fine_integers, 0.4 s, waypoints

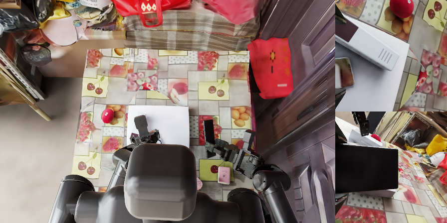R 309 -196 147, 50 76 -42, 34 -61 -71, 75. L 332 103 116, 51 19 -84, 34 -94 0, 91. Camera 24 -21 1380, 32 2 -95, 7 -100 0
30873,-19568,14742,-20907,-955,-7830,7472,33158,10344,11613,-28732,-5094,-8575,9136

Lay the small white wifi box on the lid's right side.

30992,-19501,14958,-20853,-978,-7883,3407,31555,6109,9500,-28302,-6572,-8150,9244
